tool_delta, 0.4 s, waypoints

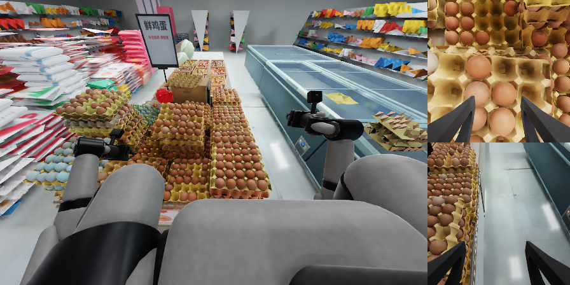R 384 317 482, 8 41 91, 100 0 -8, 60. L -432 483 382, 4 84 55, 100 -1 -5, 46. Base. Camera 738, 0 72 70, 100 -1 0

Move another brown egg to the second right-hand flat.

R500500500500500500501 L441463526500491499499 B500500500
